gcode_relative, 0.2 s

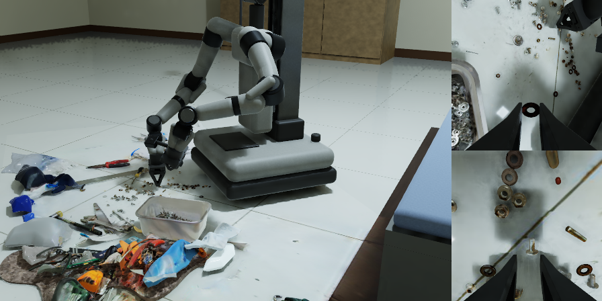R 441 -72 23, 0 1 -100, 18 98 1, 22. L 453 204 203, 1 -61 -79, -64 -61 46, 16. Base. Camera 882 1847 879, -34 -87 -34, -93 36 0

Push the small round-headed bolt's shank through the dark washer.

T1 G91 G1 X0.2 Y-0.1 Z-4.4 A-0.2 B0.0 C-0.1 S22.9
T2 G91 G1 X0.0 Y0.0 Z0.0 A0.0 B0.0 C0.0 S10.3
